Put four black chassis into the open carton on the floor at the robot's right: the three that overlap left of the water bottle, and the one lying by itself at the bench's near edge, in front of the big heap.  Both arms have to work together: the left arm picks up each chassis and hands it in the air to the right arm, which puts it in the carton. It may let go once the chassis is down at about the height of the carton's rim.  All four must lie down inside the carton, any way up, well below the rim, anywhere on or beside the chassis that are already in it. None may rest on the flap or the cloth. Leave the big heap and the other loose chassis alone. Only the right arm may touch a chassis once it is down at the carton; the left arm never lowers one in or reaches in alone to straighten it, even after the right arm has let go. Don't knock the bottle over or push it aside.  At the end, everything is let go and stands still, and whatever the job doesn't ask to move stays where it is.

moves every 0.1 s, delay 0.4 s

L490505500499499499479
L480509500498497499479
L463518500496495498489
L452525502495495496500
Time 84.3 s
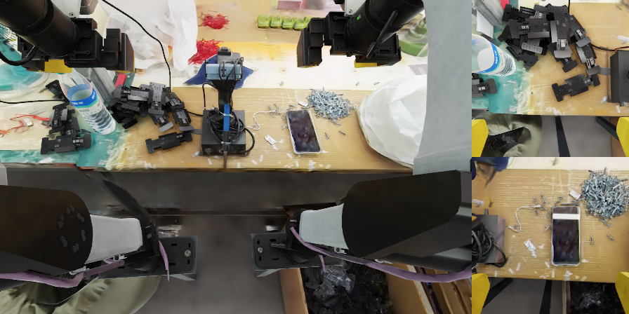C559 R546567341497588548600501506094 L440569335498588547600500505094

L443530503495495495500
L439531504496496494500
L439531506496497495500
L439530507497497495500
L441527511498497496500
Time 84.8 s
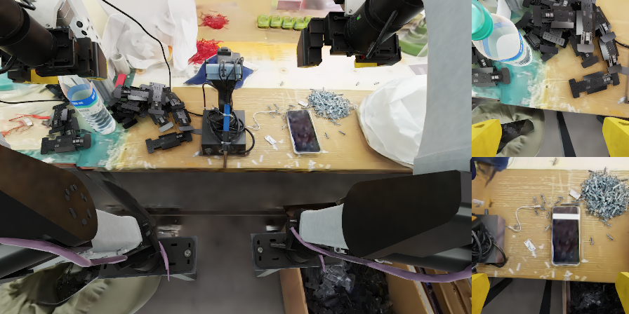C559 R546567341497588548600501506094 L426575333495591541599498515074

L441522514499496497500
L446522518499495498500
L449524521498493498500
L456529526495491499500
L458531529493488500500
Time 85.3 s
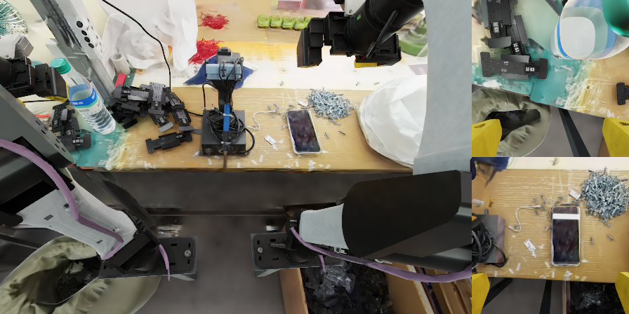C559 R546567341497588548600501506094 L400591333499596530596492528074

L466533533492485500500
L474533535491483501500
L485527533491485501500
L491522528492486501500
L495516518493488500500
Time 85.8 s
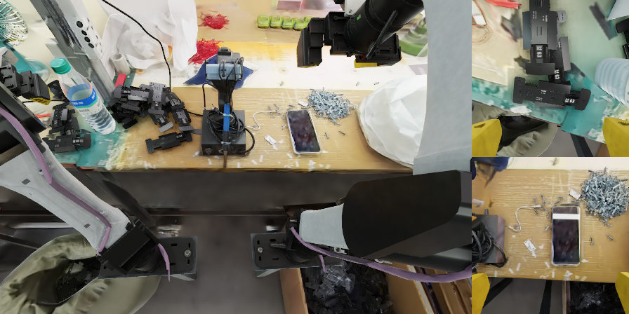C559 R546567341497588548600501506094 L380603342499597523592492538074

L497513510493489499500
L500509503495492499500
L503506499496495498500
L505504497496497498500
L505504497497498498500
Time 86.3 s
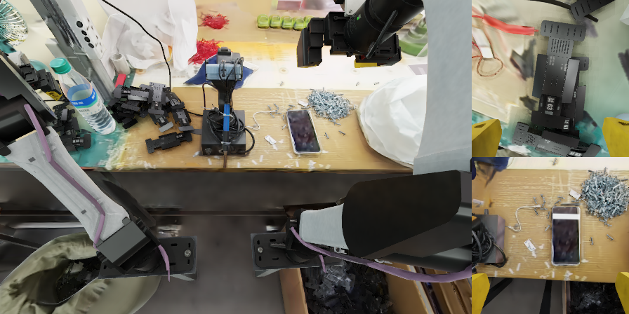C559 R546567341497588548600501506094 L374614356493599514586499551074

L504503498497498498500
L504503499498498498500
L503503500
L503503500
L501502500
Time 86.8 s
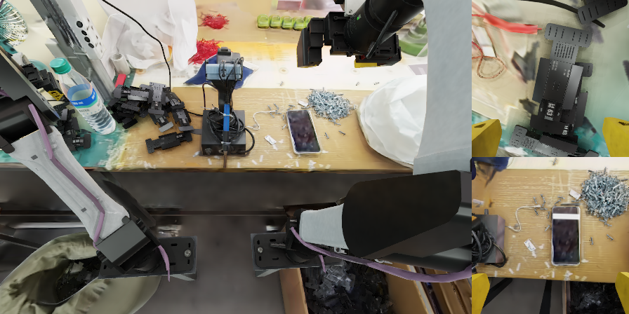C559 R546567341497588548600501506094 L373615356493599512584500555074

hold
hold
hold
hold
hold
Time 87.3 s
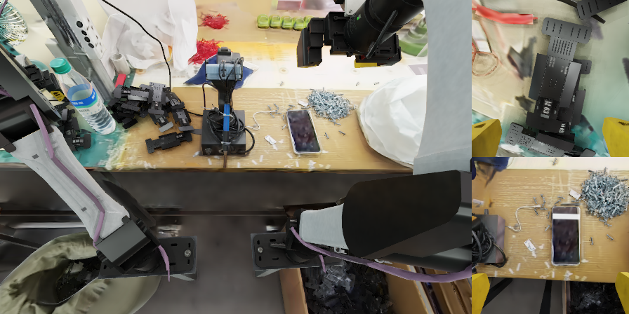C559 R546567341497588548600501506094 L374616356494599510583500556074

hold
hold
hold
hold
hold
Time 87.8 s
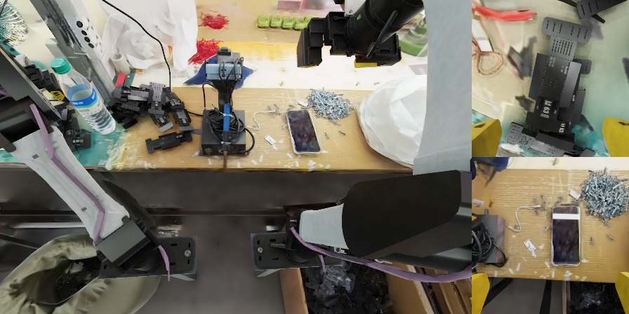C559 R546567341497588548600501506094 L374615356494599510583499556074

hold
hold
hold
hold
hold
